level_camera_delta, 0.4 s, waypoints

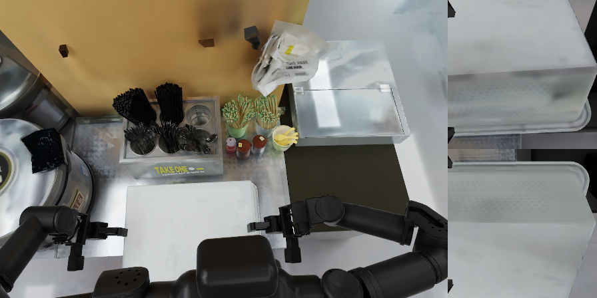R 104 1124 146, -59 81 -6, -81 -59 -6, 107. L -391 1123 130, 59 81 -1, -81 59 1, 107. Camera 1297, -1 93 38, 100 2 0

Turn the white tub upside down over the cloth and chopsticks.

done
